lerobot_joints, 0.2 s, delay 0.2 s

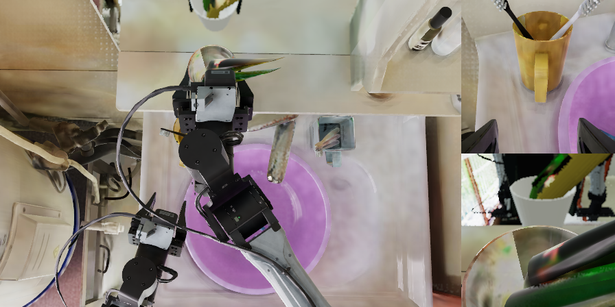R joints 36 123 123 -16 32 10, 553 35 349, 98 4 -22, 3 -100 -3, 72. L joints -22 85 21 45 -8 1, 367 129 109, 92 -21 -32, -25 -97 -7, 57. Camera 290 -2 1139, 17 1 -99, 1 -100 -1
{"right_j1.pos": 35.6, "right_j2.pos": 122.8, "right_j3.pos": 123.5, "right_j4.pos": -15.7, "right_j5.pos": 32.5, "right_j6.pos": 9.7, "right_grip.pos": 73, "left_j1.pos": -21.9, "left_j2.pos": 84.8, "left_j3.pos": 20.9, "left_j4.pos": 45.0, "left_j5.pos": -8.3, "left_j6.pos": 0.9, "left_grip.pos": 58}

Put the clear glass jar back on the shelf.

{"right_j1.pos": 35.6, "right_j2.pos": 124.0, "right_j3.pos": 122.3, "right_j4.pos": -15.0, "right_j5.pos": 33.4, "right_j6.pos": 10.5, "right_grip.pos": 69, "left_j1.pos": -21.9, "left_j2.pos": 84.8, "left_j3.pos": 20.9, "left_j4.pos": 45.0, "left_j5.pos": -8.3, "left_j6.pos": 0.9, "left_grip.pos": 59}
